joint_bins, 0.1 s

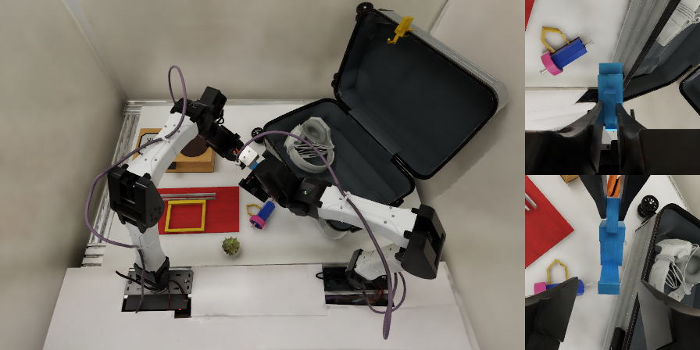R joints 59 79 63 -21 26 -12, 262 -20 213, 75 39 -54, 64 -63 43, 68. L joints -25 108 106 -70 24 -71, 324 41 219, 9 -49 -87, 64 -64 43, 12. Camera -180 5 950, 52 -2 -86, -2 -100 2

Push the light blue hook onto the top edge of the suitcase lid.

127 131 128 132 127 128 203 128 128 128 128 128 128 0
